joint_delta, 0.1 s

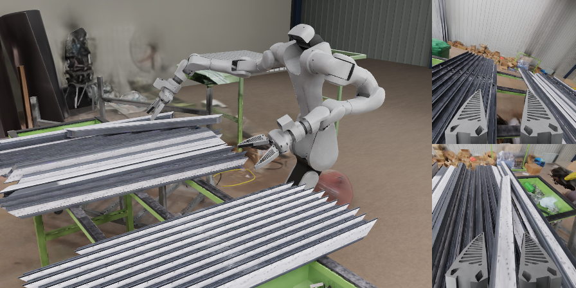R joints -71 -69 17 -73 34 -52 36, 535 -696 254, 63 -7 -77, -2 -100 8, 101. L joints 140 -18 -9 -167 -18 30 -11, 360 257 334, 94 0 -35, 13 -94 33, 119. Camera 1019 1682 955, -33 -88 -34, -94 35 0

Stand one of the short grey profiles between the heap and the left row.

R500524480526488542493501
